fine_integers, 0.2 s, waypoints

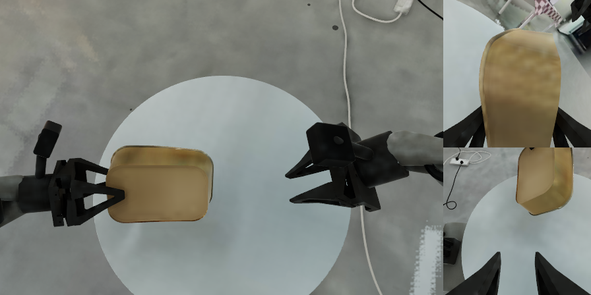R 428 -106 220, -12 78 -62, 99 8 -8, 33. L 454 165 140, 14 -96 -24, -68 -27 69, 55. Base. Camera 299 -15 709, 36 2 -93, -1 -100 -3
42765,-10613,22034,-16134,-16848,-6962,3253,45417,16528,14019,17698,-5863,6555,5549,0,0,0

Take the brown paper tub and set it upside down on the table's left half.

42766,-10593,22025,-16132,-16847,-6962,3374,45216,17695,13018,17950,-4311,5920,5309,0,-1,-4
